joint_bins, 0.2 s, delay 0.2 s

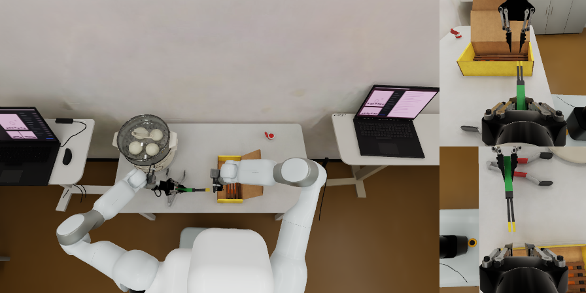R joints 48 75 -111 98 86 -27 -15, 426 20 126, 3 25 -97, 100 -1 3, 27. L joints 9 -26 53 -84 -37 -10 53, 407 183 105, 2 -79 -61, -100 -3 0, 18. Camera 58 -16 1413, 43 1 -90, 3 -100 0

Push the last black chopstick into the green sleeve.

139 123 120 131 136 135 131 166 128 128 128 128 128 128 128 0
